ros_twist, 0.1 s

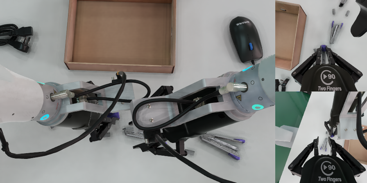R 398 6 136, -11 58 -81, 98 17 -1, 40. L 455 59 29, 10 -35 -93, -98 -17 -4, 17. Camera 299 -2 847, 25 1 -97, 0 -100 -1

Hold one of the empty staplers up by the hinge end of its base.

right_twist: {linear: {x: 0.004, y: 0.000, z: 0.005}, angular: {x: 0.00, y: 0.00, z: 0.00}}
right_gripper: {position: 0.040}
left_twist: {linear: {x: -0.044, y: 0.028, z: 0.029}, angular: {x: 0.38, y: -0.49, z: -1.67}}
left_gripper: {position: 0.000}
